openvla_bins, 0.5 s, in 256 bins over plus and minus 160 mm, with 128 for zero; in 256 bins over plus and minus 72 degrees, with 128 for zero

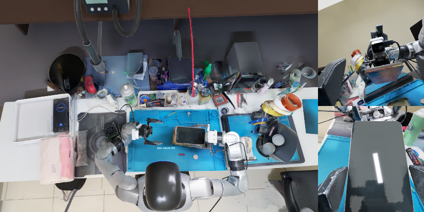R 145 133 938, -97 -3 24, 7 -99 13, 74. L 8 114 897, 85 3 -53, 1 100 8, 81. Camera 1068, 1 -35 -94

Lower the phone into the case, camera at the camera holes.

150 138 195 104 166 124 187 124 127 126 128 129 127 255
